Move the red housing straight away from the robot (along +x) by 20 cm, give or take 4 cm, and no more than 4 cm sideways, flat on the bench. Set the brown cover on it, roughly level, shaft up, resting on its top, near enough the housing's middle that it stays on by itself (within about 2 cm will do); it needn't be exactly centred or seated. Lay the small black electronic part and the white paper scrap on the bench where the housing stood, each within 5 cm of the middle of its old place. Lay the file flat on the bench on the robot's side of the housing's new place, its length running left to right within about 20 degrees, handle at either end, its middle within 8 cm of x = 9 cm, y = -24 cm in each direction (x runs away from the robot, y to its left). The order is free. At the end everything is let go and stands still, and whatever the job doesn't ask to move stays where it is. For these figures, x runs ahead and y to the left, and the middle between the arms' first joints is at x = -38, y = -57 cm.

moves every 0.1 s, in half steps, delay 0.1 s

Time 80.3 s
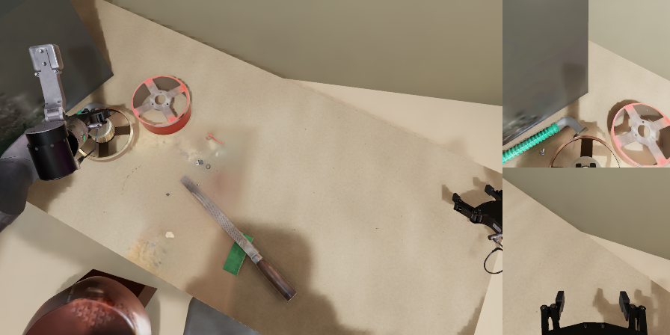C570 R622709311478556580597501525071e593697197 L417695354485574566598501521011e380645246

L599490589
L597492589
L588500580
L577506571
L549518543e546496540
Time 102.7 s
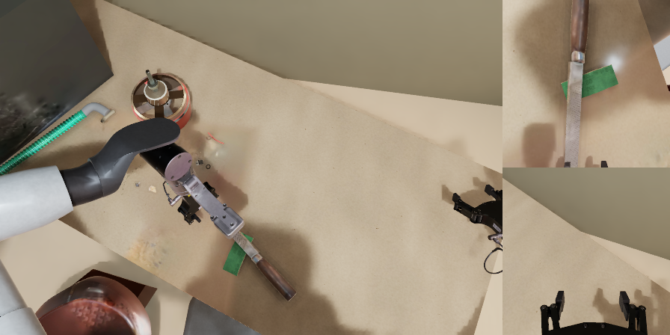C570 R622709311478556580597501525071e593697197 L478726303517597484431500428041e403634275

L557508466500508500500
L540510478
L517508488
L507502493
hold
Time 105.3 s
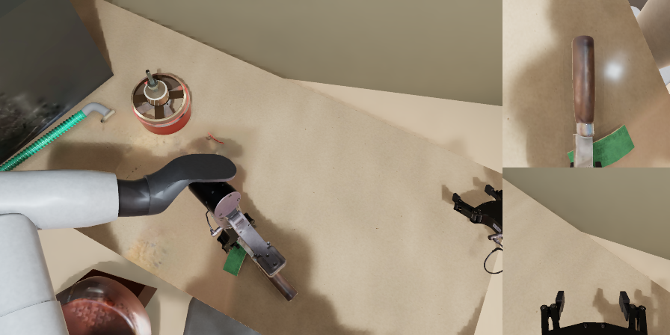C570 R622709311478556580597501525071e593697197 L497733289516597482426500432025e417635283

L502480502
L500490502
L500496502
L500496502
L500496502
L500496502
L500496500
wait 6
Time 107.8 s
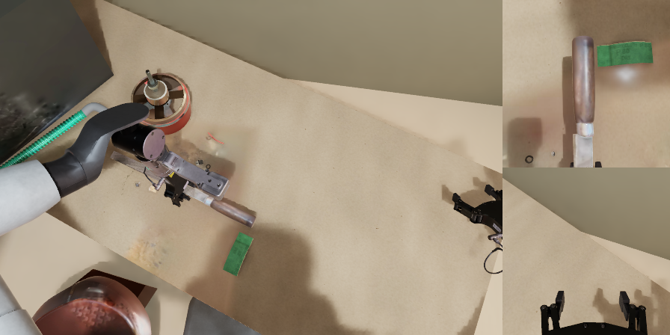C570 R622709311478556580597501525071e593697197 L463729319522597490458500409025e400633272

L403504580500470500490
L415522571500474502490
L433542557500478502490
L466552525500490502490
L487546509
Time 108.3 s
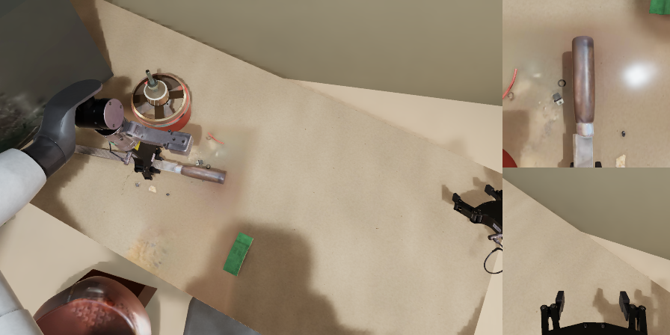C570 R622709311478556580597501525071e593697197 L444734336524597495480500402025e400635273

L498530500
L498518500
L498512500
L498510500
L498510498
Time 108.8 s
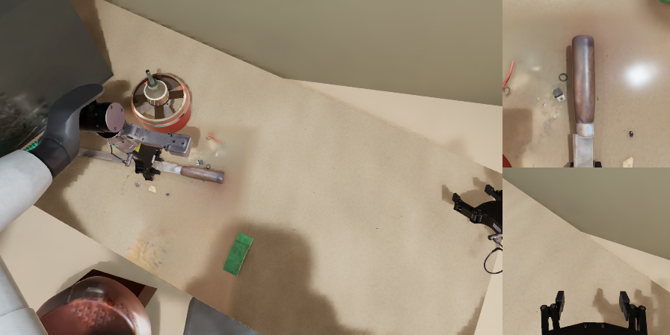C570 R622709311478556580597501525071e593697197 L444738336524597496480500402025e401638274

L498510498
L498508498
L498508498
L498508498
L498508498
L498508498
L498508498
L498508498
L498508498
L498508498
L498508498
L498508498
L498508498500500500515
L498506498500500500515
L498506498498500500512
hold
L498486498
L498470498
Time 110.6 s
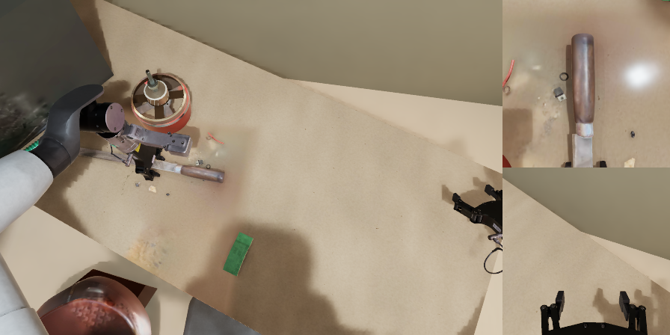C570 R622709311478556580597501525071e593697197 L444739336524597495480500402037e401637273

L488438501500494504509
L478416500503488506509
L462410502503482510523
L450418501503476514519
L458442500503480512520
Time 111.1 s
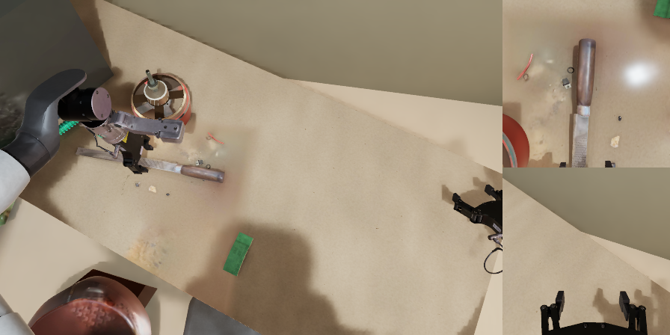C570 R622709311478556580597501525071e593697197 L438722336519598498490500400056e396630269

L470462499501486508510e493466487
L484484498499492506506e502474496
L490492501
hold
hold
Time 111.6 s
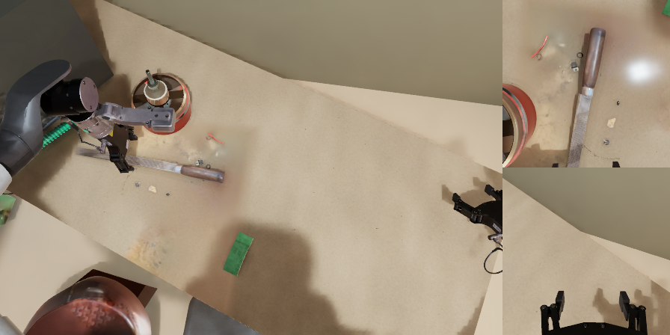C570 R622709311478556580597501525071e593697197 L433715336514599500500500400070e394625266

hold
hold
hold
hold
hold
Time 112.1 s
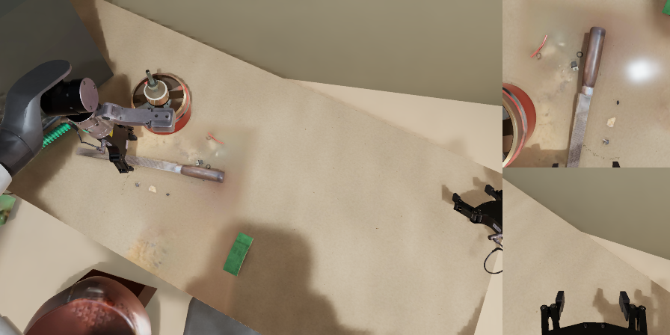C570 R622709311478556580597501525071e593697197 L433715336514599500500500400070e394625266

hold
hold
hold
hold
hold
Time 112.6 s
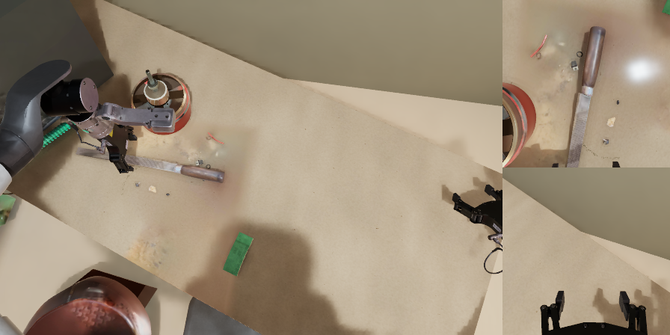C570 R622709311478556580597501525071e593697197 L433715336514599500500500400070e394625266

hold
hold
hold
hold
hold
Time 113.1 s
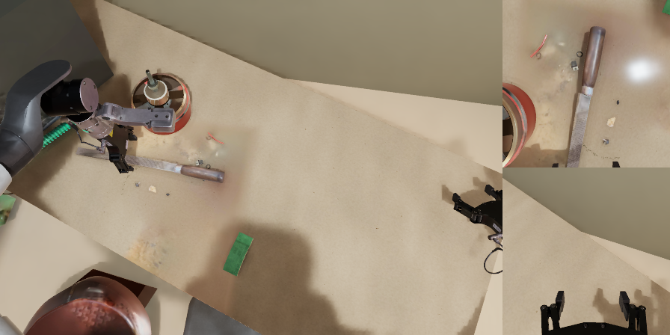C570 R622709311478556580597501525071e593697197 L433715336514599500500500400070e394625266

done
